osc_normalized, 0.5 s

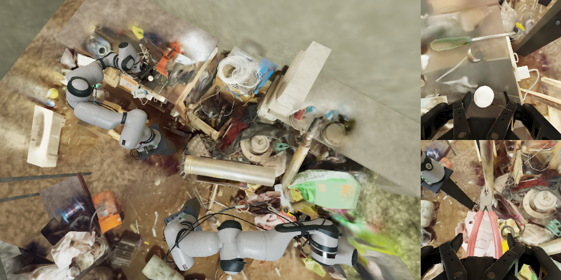R 625 -515 311, -30 30 -91, 86 49 -13, 89. L 170 854 27, 8 -21 -97, -91 -41 1, 68. Camera 346 -29 1394, 6 13 -99, 91 -41 0

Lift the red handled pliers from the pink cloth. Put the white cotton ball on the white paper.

[0.000, 0.000, 0.000, 0.000, 0.000, 0.000, -1.00, -0.001, -0.002, -0.004, 0.004, -0.007, 0.004, -0.52]
